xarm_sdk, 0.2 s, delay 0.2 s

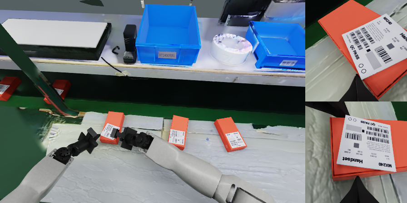R 471 237 41, 34 69 -63, 94 -27 21, 0. L 482 351 41, 68 -48 -55, -67 -71 -22, 0. Base. Head 0 55. Camera 160 61 826, 57 0 -82, -1 -100 0
right.set_servo_cartesian([470.6, 237.1, 40.9, 161.6, -48.3, 87.7])
right.set_gripper_position(0)
left.set_servo_cartesian([482.0, 350.6, 41.4, -158.2, -53.6, -61.3])
left.set_gripper_position(0)
base.move(0.0, 0.0, 0.0)
head.move(0.0, 54.7)

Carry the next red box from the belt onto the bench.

right.set_servo_cartesian([454.1, 227.7, 97.9, 161.1, -50.2, 89.5])
right.set_gripper_position(196)
left.set_servo_cartesian([473.8, 362.0, 79.3, -161.0, -54.5, -60.2])
left.set_gripper_position(199)
head.move(0.0, 54.9)
